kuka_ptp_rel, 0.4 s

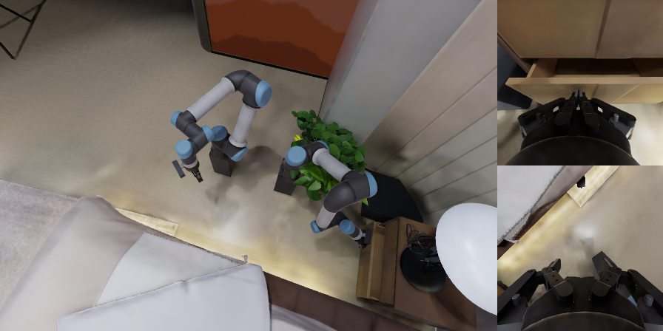R joints -203 -118 117 -89 -89 17, 327 -241 377, 1 1 -100, -64 -77 -1, 85. L joints -140 -35 116 -204 -57 -40, 296 842 -22, 1 71 -70, 100 -1 0, 1. Camera 734 191 1629, -39 -13 -91, -31 95 0

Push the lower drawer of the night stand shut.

L: PTP_REL {A1 2.59, A2 1.29, A3 -5.08, A4 2.52, A5 -1.47, A6 2.48}
L: GRIP(0.2)
